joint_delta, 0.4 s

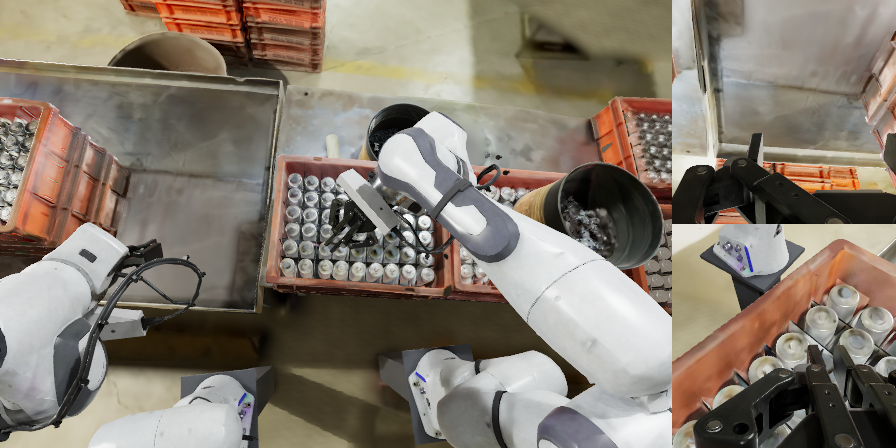R joints 19 -10 -3 -134 46 99 53, 336 -23 269, -45 62 -64, 82 56 -3, 14. L joints 2 -63 8 -161 6 126 4, 349 361 360, 48 1 -88, 1 100 2, 88. Camera 169 27 1027, 27 -8 -96, -10 -99 5

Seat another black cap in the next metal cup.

R511515509500512519479486 L500500500500500500500501
